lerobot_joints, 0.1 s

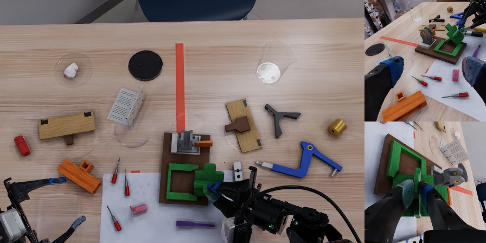R joints 7 33 -47 59 -35 -4 41, 245 -56 62, 44 82 -36, 70 -7 71, 6. L joints -4 -59 53 57 -10 -24 -73, 222 191 152, 48 -87 -11, -87 -46 -15, 68. Camera 125 2 814, 33 -1 -94, -3 -100 0
{"right_j1.pos": 7.0, "right_j2.pos": 33.0, "right_j3.pos": -47.0, "right_j4.pos": 59.0, "right_j5.pos": -34.8, "right_j6.pos": -3.6, "right_j7.pos": 41.3, "right_grip.pos": 6, "left_j1.pos": -4.0, "left_j2.pos": -58.7, "left_j3.pos": 53.3, "left_j4.pos": 57.1, "left_j5.pos": -9.9, "left_j6.pos": -23.7, "left_j7.pos": -72.6, "left_grip.pos": 72}

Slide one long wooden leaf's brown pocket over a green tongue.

{"right_j1.pos": 7.1, "right_j2.pos": 32.8, "right_j3.pos": -47.4, "right_j4.pos": 59.9, "right_j5.pos": -35.2, "right_j6.pos": -2.8, "right_j7.pos": 40.2, "right_grip.pos": 0, "left_j1.pos": -4.0, "left_j2.pos": -58.7, "left_j3.pos": 53.3, "left_j4.pos": 57.1, "left_j5.pos": -9.9, "left_j6.pos": -23.7, "left_j7.pos": -72.7, "left_grip.pos": 73}
